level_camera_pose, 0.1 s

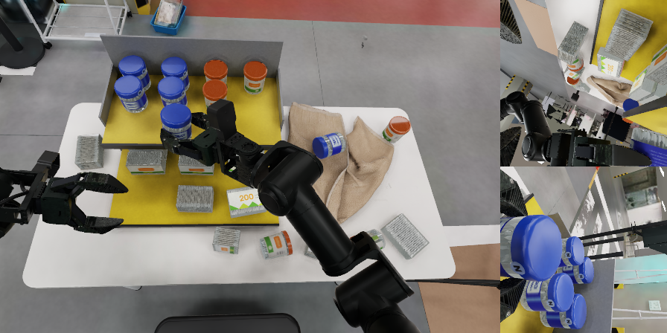R -153 625 422, -74 31 59, 66 18 73, 68. L -211 630 203, 95 32 1, 29 -86 41, 95. Camera 866, 5 89 44, 100 -6 0
R462656356426531559566518573068 L447657301595532501529414541095

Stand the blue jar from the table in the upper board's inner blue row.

R458658360434529569574510567028 L448657301595531502528413542095
